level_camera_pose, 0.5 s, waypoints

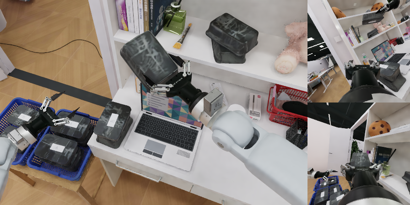R 4 525 502, -64 -2 77, 77 -14 63, 101. L -321 769 541, 68 -2 73, 65 47 -59, 81. Camera 1003, 0 82 57, 100 0 0
R501631376436498577577486563101 L420692385568498573565547441081

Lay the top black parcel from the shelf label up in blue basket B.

R484633379414493551551474582060 L423687390573484567568534435082
